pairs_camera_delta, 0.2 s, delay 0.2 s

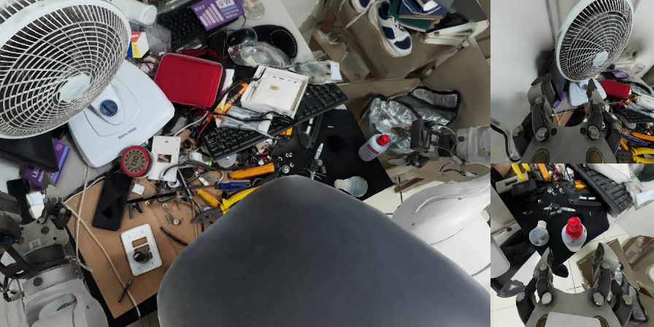R 376 -46 940, -80 -2 60, 20 -95 23, 79. L -361 38 603, -40 -88 26, 91 -39 10, 60. Camera 1009, 0 -23 -97

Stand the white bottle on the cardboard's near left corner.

R: position x=-36 y=-3 z=+23 rotation rx=+0.5 ry=-0.8 rz=+0.0 grip=+1 | L: position x=+0 y=+0 z=+0 rotation rx=-0.1 ry=+0.0 rz=+0.1 grip=+2
